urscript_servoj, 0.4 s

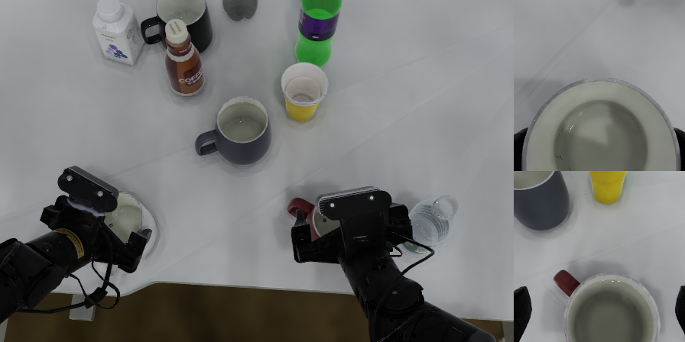R joints 57 73 -34 -65 32 90, 259 -118 126, 71 19 -67, 26 -96 0, 99. L joints -27 67 -25 7 17 -7, 241 193 72, 52 -23 -82, -41 -91 0, 87. Camera 20 -22 891, 36 2 -93, 6 -100 0
servoj([0.9901, 1.2824, -0.5986, -1.1392, 0.5613, 1.5629]) # right
rq_move(2) # right
servoj([-0.4631, 1.1756, -0.4332, 0.1172, 0.2891, -0.1263]) # left
rq_move(32) # left

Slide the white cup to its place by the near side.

rq_move(0) # right
servoj([-0.4533, 1.1715, -0.4263, 0.0756, 0.2915, -0.0705]) # left
rq_move(0) # left
